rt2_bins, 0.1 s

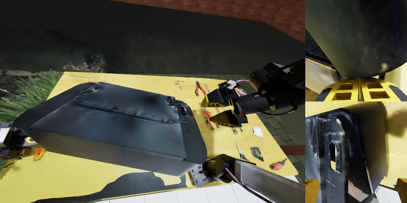R 199 -382 187, 19 63 -75, -48 -61 -63, 88. L 257 167 97, 3 -98 -19, -100 -4 1, 0. Camera 134 -117 454, 47 -22 -86, -24 -96 12

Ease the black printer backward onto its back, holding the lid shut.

0 123 130 127 127 122 129 19 128 128 125 129 128 128 255
